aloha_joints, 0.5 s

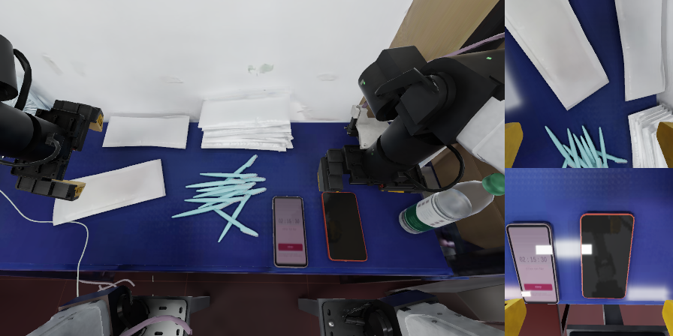R joints 12 78 66 -75 1 13, 225 -183 160, 6 0 -100, 0 -100 0, 94. L joints 15 71 67 -66 0 -65, 259 298 199, 34 9 -94, 93 -19 32, 94. Camera 54 2 549, 46 1 -89, 1 -100 -1
[0.253, 1.247, 1.169, -1.144, 0.005, -1.141, 1.00, 0.214, 1.357, 1.154, -1.314, 0.017, 0.221, 1.00]

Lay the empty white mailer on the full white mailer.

[0.339, 1.305, 0.978, -0.967, 0.024, -1.501, 1.00, 0.214, 1.357, 1.154, -1.314, 0.017, 0.221, 1.00]
